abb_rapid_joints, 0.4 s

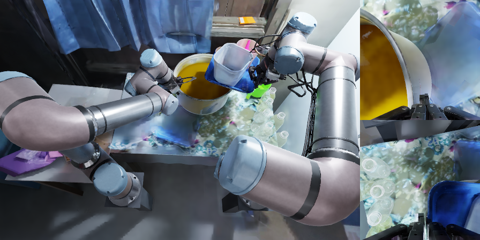R joints 67 -107 110 -92 -81 -5, 402 -286 298, 5 15 -99, 30 94 16, 5. L joints 51 -90 124 -144 -96 -74, 461 67 165, 20 -29 -94, -53 77 -35, 0. Camera -163 18 969, 50 3 -87, 2 -100 -2
T_ROB_R: MoveAbsJ [66.9,-106.9,110.2,-92.0,-81.0,-5.1], vmax, fine, tool0;
T_ROB_R: g_MoveTo 4.8;
T_ROB_L: MoveAbsJ [51.1,-90.0,124.5,-144.3,-96.4,-73.7], vmax, fine, tool0;
T_ROB_L: g_MoveTo 0.0;

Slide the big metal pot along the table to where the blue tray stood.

T_ROB_R: g_MoveTo 0.0;
T_ROB_L: MoveAbsJ [50.1,-88.2,121.5,-144.6,-96.4,-74.3], vmax, fine, tool0;
T_ROB_L: g_MoveTo 0.5;
